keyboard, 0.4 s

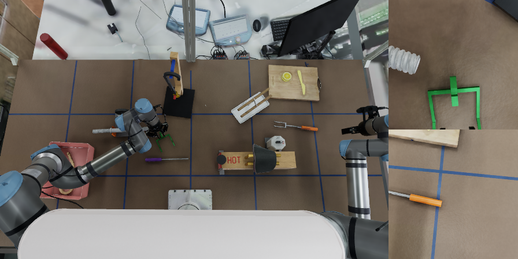R 820 1192 274, 6 99 10, 99 -7 8, 87. L -207 1362 290, 16 95 -28, 91 -3 41, 31. Camera 1460, 0 97 23, 100 0 0

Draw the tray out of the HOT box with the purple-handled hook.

L> a13 f9 s32 i10 e22 l6 z6
